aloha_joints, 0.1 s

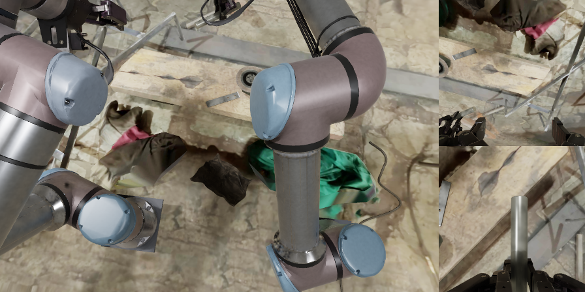R joints 111 -45 51 -96 -89 73, 690 104 319, 0 0 -100, 79 62 0, 23. L joints 71 -123 113 -106 -83 -24, 397 339 552, 45 -2 -89, -11 99 -8, 87. Camera 1 42 1030, 30 2 -95, 11 -99 2
[1.235, -2.142, 1.975, -1.848, -1.443, -0.425, 1.00, 1.932, -0.789, 0.897, -1.676, -1.559, 1.278, 0.26]

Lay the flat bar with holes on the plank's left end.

[1.195, -2.046, 2.002, -1.918, -1.462, -0.689, 1.00, 1.932, -0.789, 0.897, -1.676, -1.559, 1.278, 0.00]
